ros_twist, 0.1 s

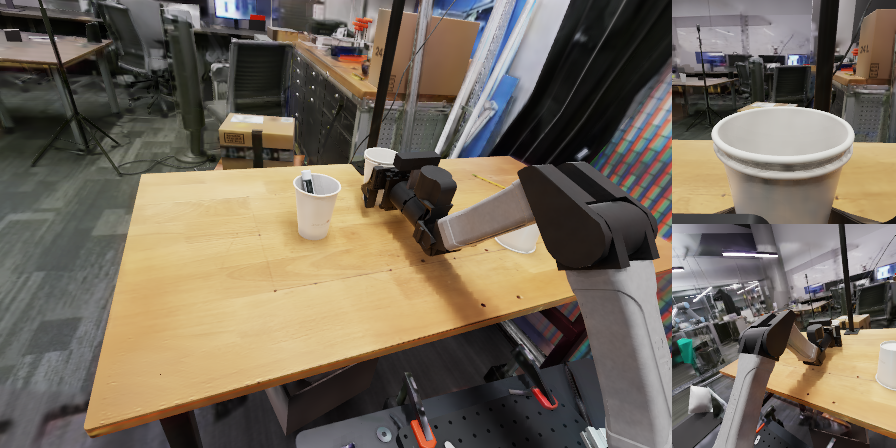R 645 33 34, 100 5 6, 5 -100 0, 74. Camera 27 395 393, 76 -33 -56, -32 -94 11

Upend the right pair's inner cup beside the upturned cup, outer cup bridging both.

twist: {linear: {x: 0.005, y: 0.000, z: 0.002}, angular: {x: 0.00, y: 0.00, z: 0.00}}
gripper: {position: 0.074}
